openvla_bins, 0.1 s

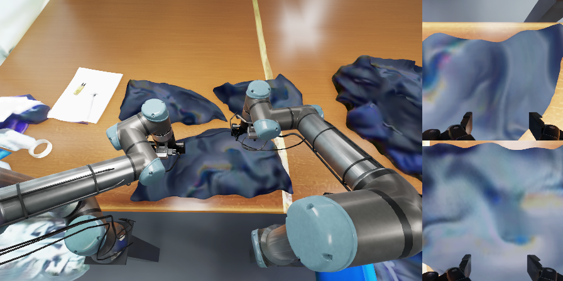R 154 -8 983, -1 51 86, -100 -1 -1, 74. L -175 64 933, -1 51 86, -100 -1 -1, 75. Camera 1004, 1 -51 -86

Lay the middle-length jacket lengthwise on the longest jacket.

128 128 127 128 128 128 218 128 118 131 128 128 128 218
